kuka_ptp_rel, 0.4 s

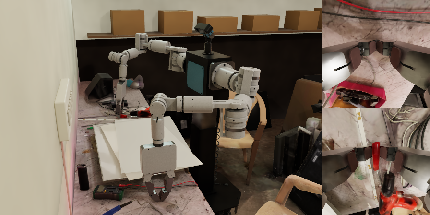R joints 5 36 -5 -94 85 86 68, 470 -489 18, 12 -7 -99, -51 -86 1, 22. L joints -6 43 8 -76 -95 88 68, 553 562 4, -1 0 -100, -99 14 1, 15. Torso joints 169. Base. Camera 976 1634 876, -35 -87 -34, -93 37 0

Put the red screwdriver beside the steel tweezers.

R: PTP_REL {A1 0.34, A2 0.70, A3 0.66, A4 2.86, A5 0.41, A6 0.77, A7 -2.28}
R: GRIP(21.6)
L: GRIP(15.2)
